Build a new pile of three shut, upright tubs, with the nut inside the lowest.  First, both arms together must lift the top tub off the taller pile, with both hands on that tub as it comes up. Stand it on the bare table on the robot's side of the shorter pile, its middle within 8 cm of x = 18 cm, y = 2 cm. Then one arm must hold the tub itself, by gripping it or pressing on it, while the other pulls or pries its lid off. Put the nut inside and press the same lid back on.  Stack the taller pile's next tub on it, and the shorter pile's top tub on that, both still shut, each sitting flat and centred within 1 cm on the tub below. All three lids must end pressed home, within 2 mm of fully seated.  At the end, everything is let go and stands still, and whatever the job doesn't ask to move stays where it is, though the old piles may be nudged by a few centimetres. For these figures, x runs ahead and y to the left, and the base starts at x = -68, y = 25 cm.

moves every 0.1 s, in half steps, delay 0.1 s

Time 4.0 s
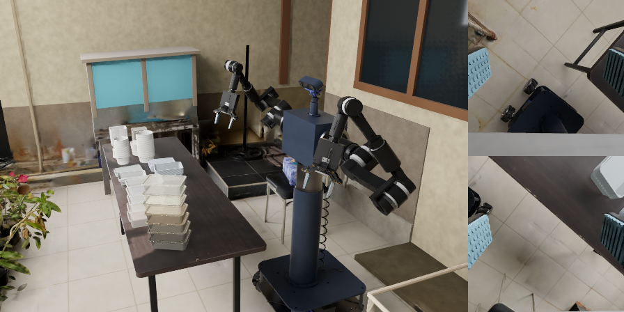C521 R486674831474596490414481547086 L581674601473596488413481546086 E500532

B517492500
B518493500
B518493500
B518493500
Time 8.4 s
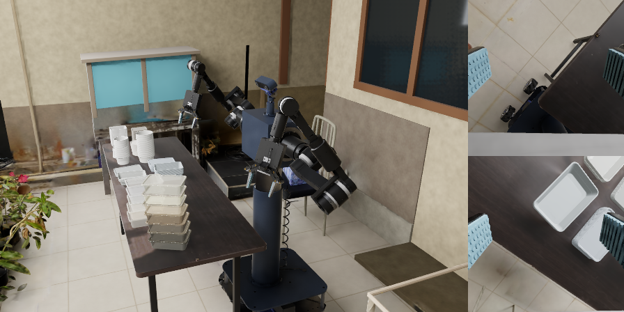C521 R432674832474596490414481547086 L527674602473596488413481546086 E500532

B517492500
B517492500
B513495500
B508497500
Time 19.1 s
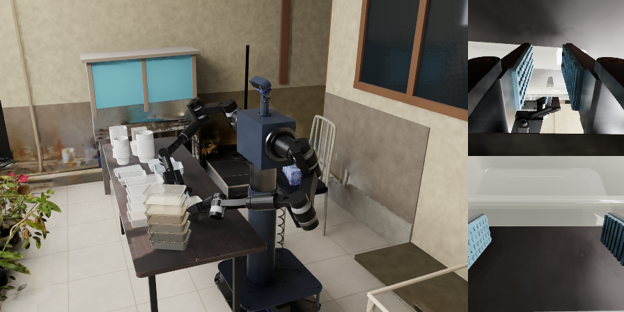C521 R436753737537557427411499454087 L445751709451558565420499440024 E500532

R490454520503506497500 L509502493500504500540
R492436514508510497500 L507504499500508500540
R497440503519526495500 L507504505501508498540
R503448493529542492500 L507504509501510498530
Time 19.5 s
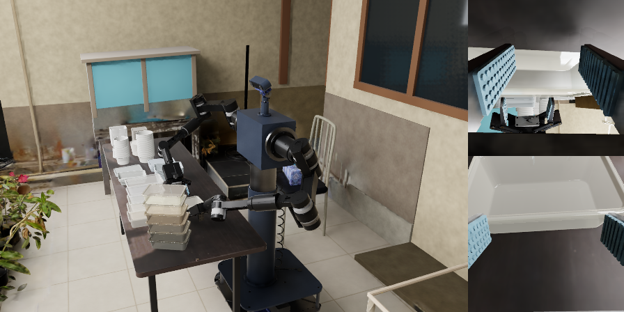C521 R435743740533560427408505462087 L447752708453558567418499443059 E500532

R506456485535552493500 L506504511500510500518
R507468483537550494500 L507504509500510500510
R503478488525532497500 L504502506500506500500
R505476487525534497500 L502502505500504500500
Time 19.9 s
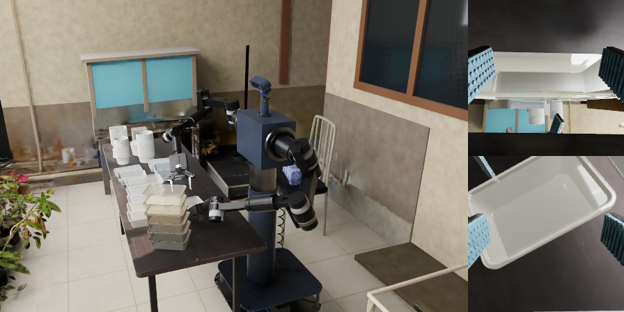C521 R437735738514575436402518500087 L449753710459558570414499450081 E500532

R504482491521528496500 L500502504
R506476485528532496500 L502502505500506500500
R509470482539556488500 L500502511500506500500
R516462476544556492500 L497502514500504500500
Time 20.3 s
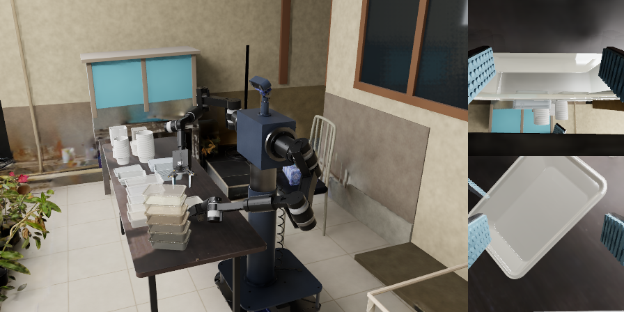C521 R438731736503587451409522534087 L449753711461558572412499453081 E500532

R516462476544554492500 L496502516
R518462477543556490500 L494500515
R521472476539552488500 L494500510
R522480472535546488500 L496500505
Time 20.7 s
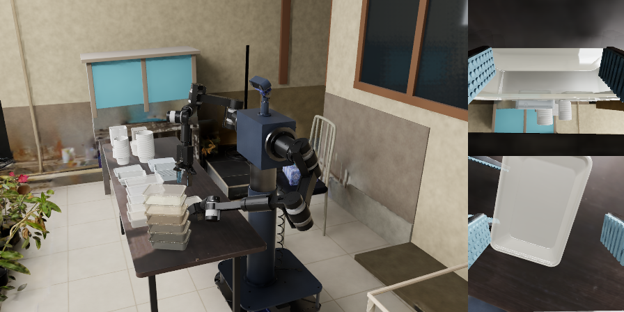C521 R440724732496598483436511576087 L449753715463558573411499455081 E500532

R523506470525530493500
R524530467514514497500
R517530475505506498500
R509524484
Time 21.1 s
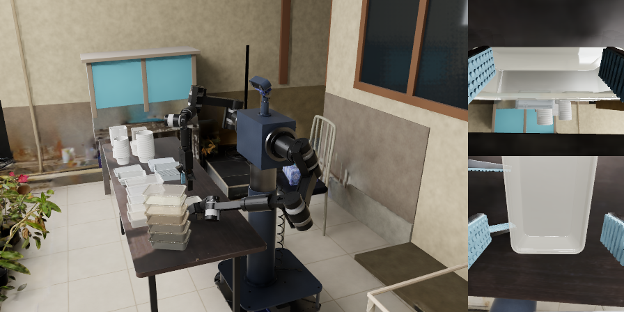C521 R445725725499600499453500588087 L449753715462558573411499455081 E500532

R505514493
R501504498
hold
hold
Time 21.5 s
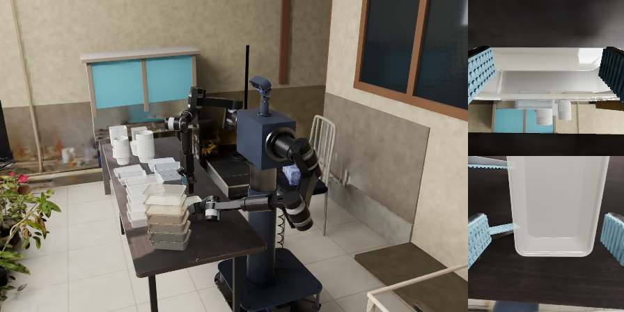C521 R446728724500600499454501589087 L449753715462558572411499454081 E500532

hold
R502506496500500500460
R505510493500500500460
R510520487502502501460
R513528479502502501468
R516532476500500500488
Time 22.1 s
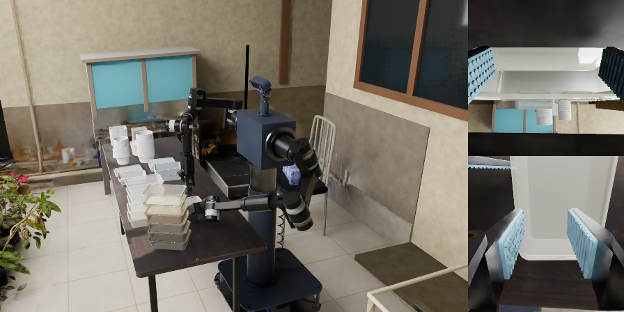C521 R447731722499600500454500589032 L449753715462558572411499454081 E500532

R517536475
R516536476
R515534478
R511530483500502500500
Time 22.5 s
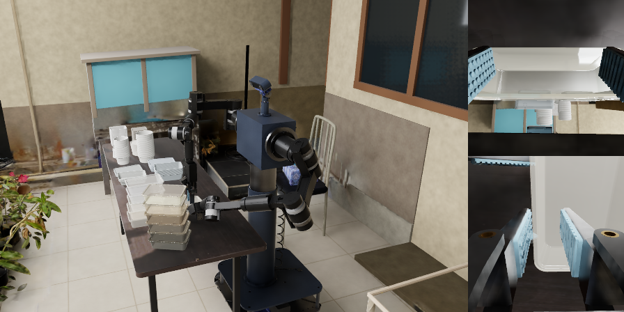C521 R450738716499600500455500589025 L449753715462558572411499454081 E500532

R509526489
R504520495
R502516501
R500512500
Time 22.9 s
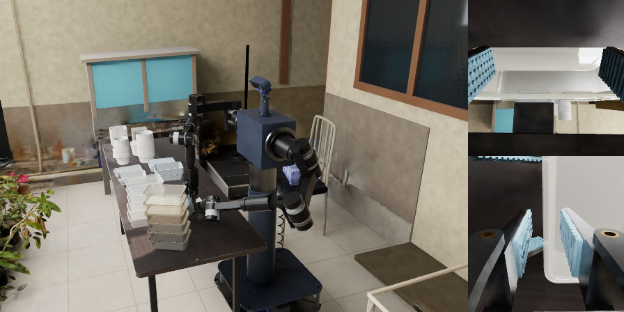C521 R451743714499600500455500589025 L449753715462558572411499454081 E500532

R500508500
hold
hold
hold
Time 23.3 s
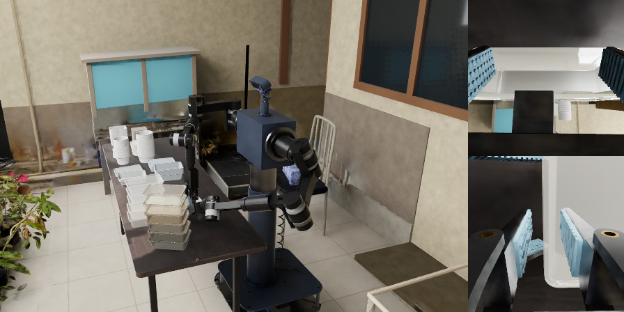C521 R451745714499600500455500590025 L449753715462558572411499454081 E500532

hold
R500502500500500500492
R500502500500500500492
R500502500500500500477
R500500500500500500484
R500500500500500500494
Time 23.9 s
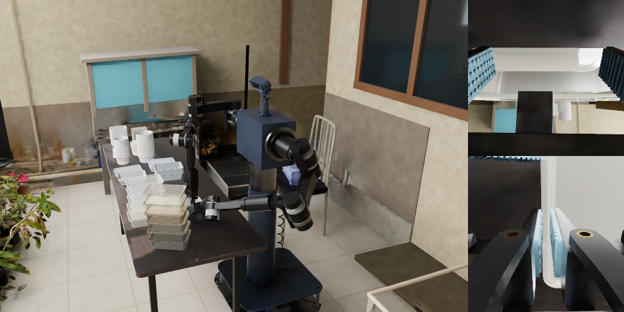C521 R451745714499600500455500590006 L449753715462558572411499455081 E500532

R500502500500500500494
R500502500500500500494
L499500502
L498500504
L498500506
R500498500 L497500507
R500494500497500497494 L498500506
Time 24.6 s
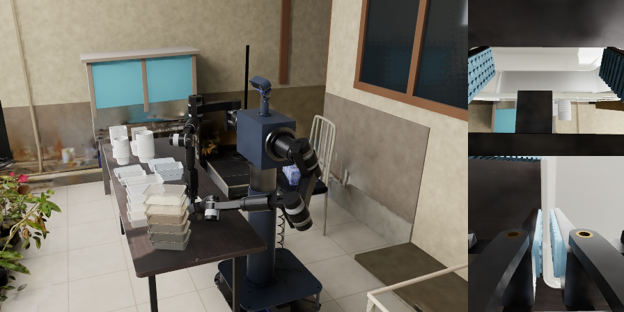C521 R451745715499600500455500590006 L448753715462558572411499454082 E500532

R500492500493500495494 L498500504
R500490500491500496494
R500490500491502496494
R499490502492502494494
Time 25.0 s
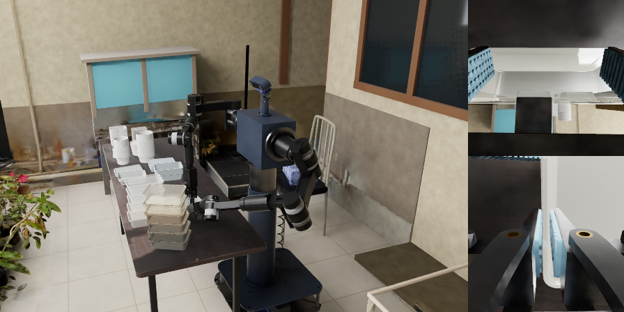C521 R451744715502600495455505589006 L448753716462558572411499454082 E500532

R499488502492500494494
R498486504493500497494 L501500503
R496484505494500498494 L498500504
R496482505
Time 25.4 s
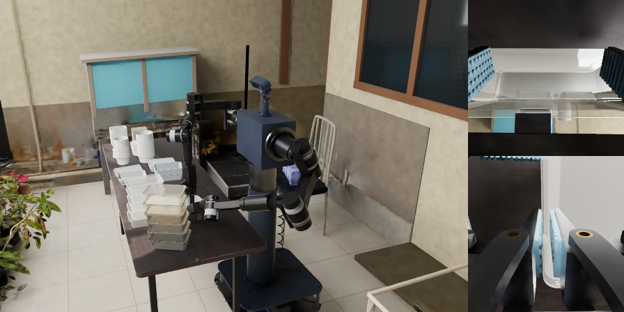C521 R451741715505599489456512589006 L448753716462558572411499454082 E500532

R496480505498500499494 L500500504
R498482504
R499486502
R500492500
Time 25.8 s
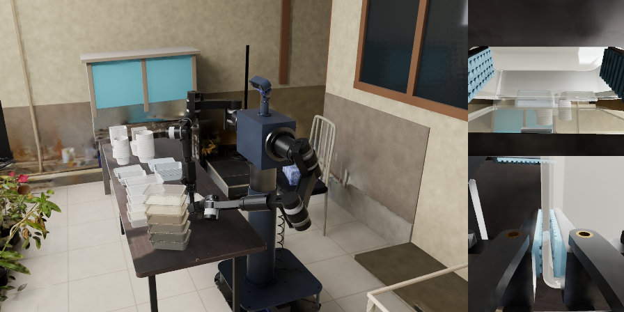C521 R451737716506599488456514589006 L448753717462558572411499454082 E500532

hold
hold
hold
R501496509504500502494 L503500493
R500490515507500503494 L506498485
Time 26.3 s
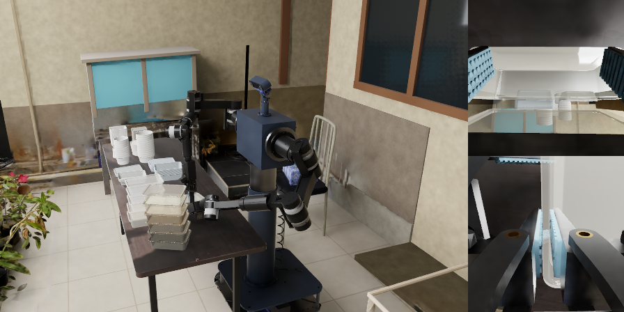C521 R451737716506599488456513589006 L448753717462558572411499454082 E500532

R499482530510500506494 L522492468495500496500
R500476543514500508494 L538488451492498494500
R502476557513500505494 L554486431482498491460
R507480568509500504494 L569482422476498486460
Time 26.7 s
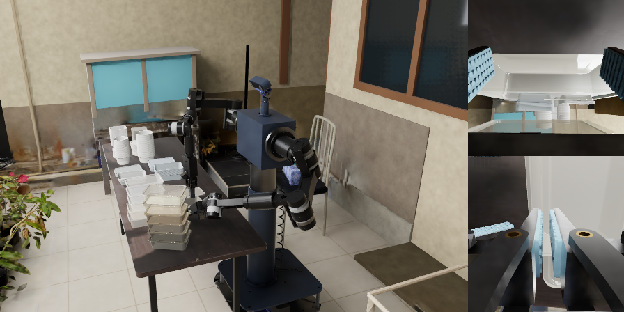C521 R451733724502600497455504589006 L454751709464563569412500453078 E500532

R508484575 L573478417469498485465
R507486577 L574478414467498484485
R506488574 L560482406469498485500
R506490570 L544484399469498485505
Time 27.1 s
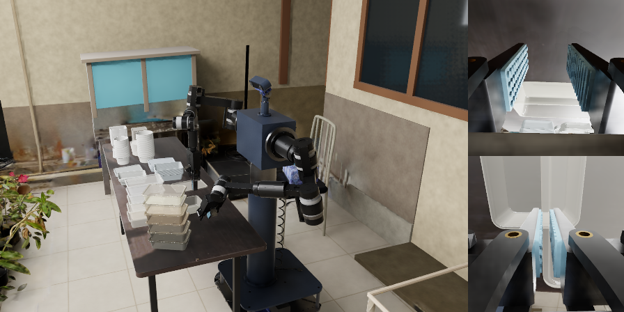C521 R453729739500600500455500589006 L470747691472580553413501451035 E500532

R504494549 L520490394471498486500
R502496531 L501494388472498484500
R500498515 L492496384472496484500
R498498504 L489496385472498484500
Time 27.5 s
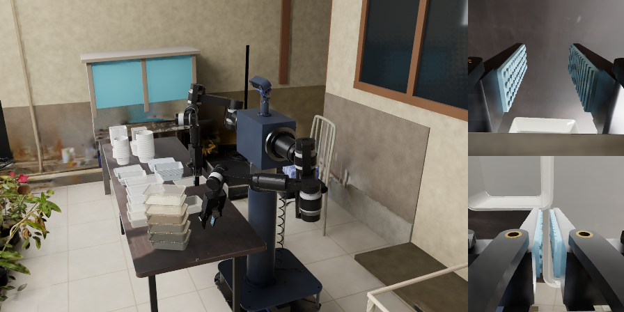C521 R454728749500600500455500589006 L474745667482593533414501450036 E500532

L487496384474498485500
L487498384474498485500
L484502385477498488500
L479502388480498490500
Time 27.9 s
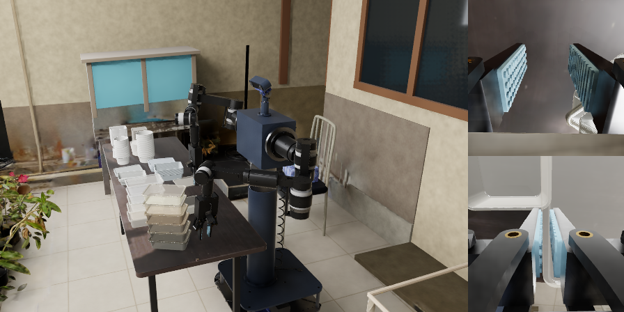C521 R454728749500600500455500589006 L471745641492599513415500448036 E500532

L477508398483498489500
L477514408486498492500
L485524437491498496500
L492534462493498495500
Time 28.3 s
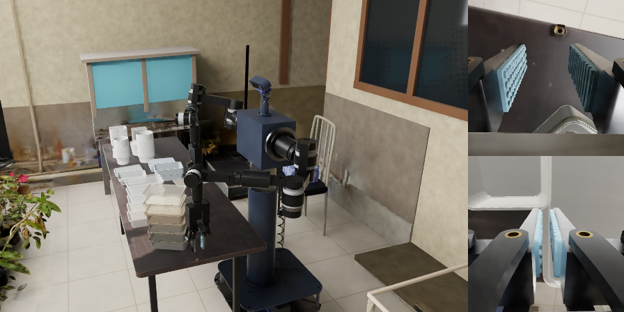C521 R454728749500600500455500589006 L466747620498600501416499446036 E500532

L496528483
L499520497
L500512500
hold
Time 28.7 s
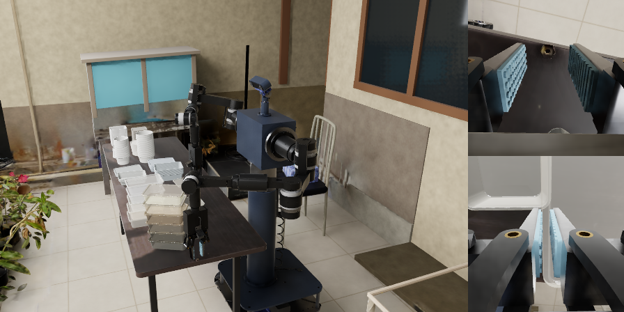C521 R454728749500600500455500589006 L466752616500600499416500446036 E500532

hold
hold
L500504500502490501495
L500508500502480501495
L501512498500466500500
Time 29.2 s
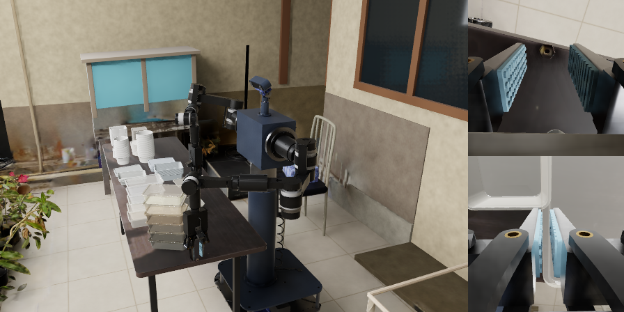C521 R454728749500600500455500589006 L466753616500600499419500442034 E500532

L503516499500456500500
L502514501500466500500
L501512498500476500500
L500506500500488500468
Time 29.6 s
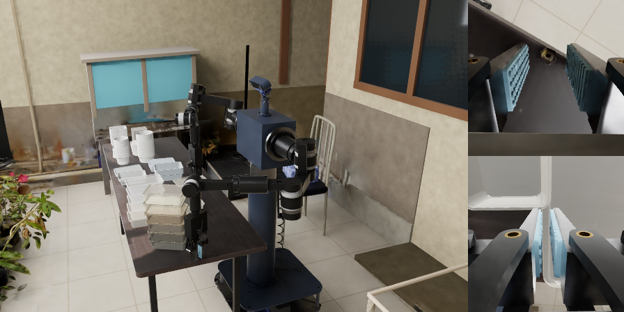C521 R454728749500600500455500589006 L466755616500600500437500422032 E500532

L500502500500498500468
L500502500500500500479
L500502500500500500489
L502502501500500500489
